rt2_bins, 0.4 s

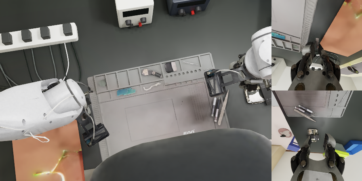R 342 -301 135, -1 0 -100, 100 6 -1, 44. L 331 180 48, 2 -1 -100, -40 92 -2, 6. Camera 190 26 1078, 17 -3 -99, -16 -99 0

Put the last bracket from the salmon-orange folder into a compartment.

0 128 128 128 128 128 128 161 153 89 127 128 128 131 255
